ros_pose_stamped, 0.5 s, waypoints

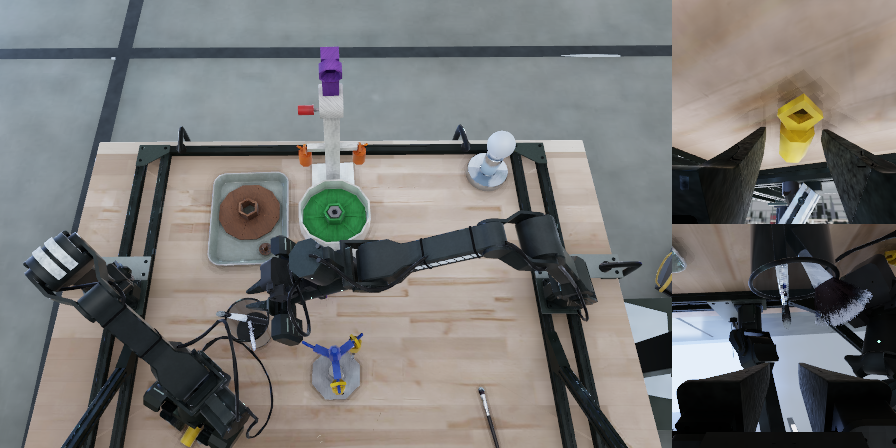R -53 160 182, -10 88 -46, -99 -7 7, 24. L -271 291 16, -43 24 -87, -48 -88 0, 43. Camera -294 4 1020, 42 1 -91, 0 -100 -1
right_pose: {position: {x: -0.0530, y: 0.1598, z: 0.1817}, orientation: {x: -0.614, y: 0.595, z: 0.399, w: 0.330}}
right_gripper: {position: 0.0235}
left_pose: {position: {x: -0.2713, y: 0.2909, z: 0.0158}, orientation: {x: -0.937, y: 0.238, z: 0.249, w: 0.065}}
left_gripper: {position: 0.0432}

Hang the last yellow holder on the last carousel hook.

right_pose: {position: {x: -0.0530, y: 0.1597, z: 0.1815}, orientation: {x: -0.616, y: 0.593, z: 0.400, w: 0.329}}
right_gripper: {position: 0.0251}
left_pose: {position: {x: -0.2711, y: 0.2914, z: 0.0156}, orientation: {x: -0.936, y: 0.240, z: 0.249, w: 0.066}}
left_gripper: {position: 0.0000}
